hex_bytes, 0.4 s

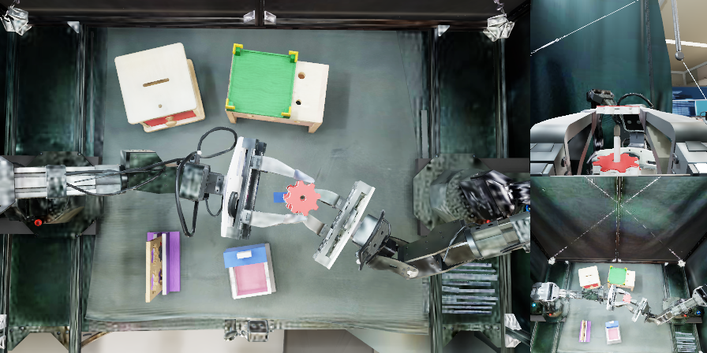R 61 606 1, -86 2 50, -50 0 -87, 17. L 63 502 -3, 85 -51 -16, -19 1 -98, 45. Camera 884, 2 100 6, 100 -2 0

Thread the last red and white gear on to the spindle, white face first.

800800800800800800FFF802805805800800800FFF
